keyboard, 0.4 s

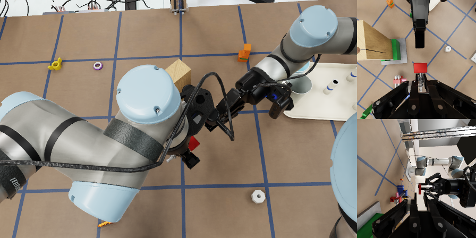R 51 590 252, -77 14 -63, -11 -99 -9, 22. L -21 595 191, 11 99 9, 63 0 -77, 17. Camera 809, -4 91 41, 100 4 0

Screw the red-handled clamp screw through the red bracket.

R> a32 f4 s28 k3 q1 j2 L> r1 x17
